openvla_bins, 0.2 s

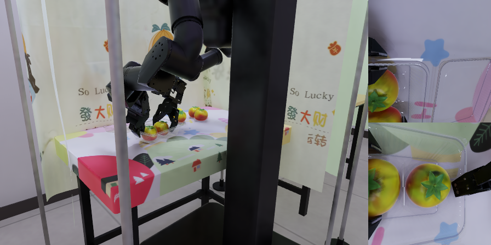R -99 34 1238, -28 95 -11, -80 -17 58, 84. L -187 44 1128, -4 69 73, 56 -59 59, 12. Camera 404, 0 -96 -28

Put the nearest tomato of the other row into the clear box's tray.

128 128 128 128 130 127 203 128 128 128 128 128 128 12
